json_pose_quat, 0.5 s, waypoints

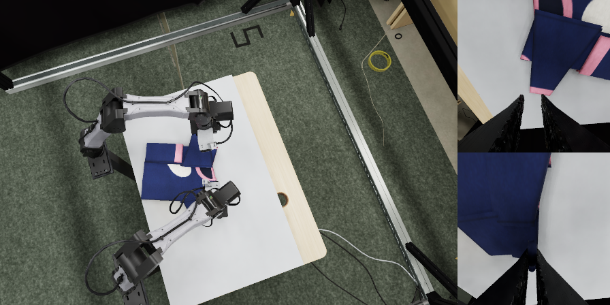R 358 -121 35, 0 -1 -100, 97 -26 0, 12. L 430 160 90, 3 -1 -100, -98 18 -3, 29. Camera 383 -209 1218, 8 23 -97, 94 -33 0
{"right": {"position": [0.358, -0.121, 0.035], "rotation": [0.003, 0.792, 0.610, -0.003], "gripper": 0.012}, "left": {"position": [0.430, 0.160, 0.090], "rotation": [0.008, -0.639, 0.769, -0.012], "gripper": 0.029}}

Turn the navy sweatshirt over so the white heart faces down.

{"right": {"gripper": 0.000}, "left": {"position": [0.434, 0.166, 0.059], "rotation": [-0.003, -0.618, 0.786, 0.005], "gripper": 0.030}}
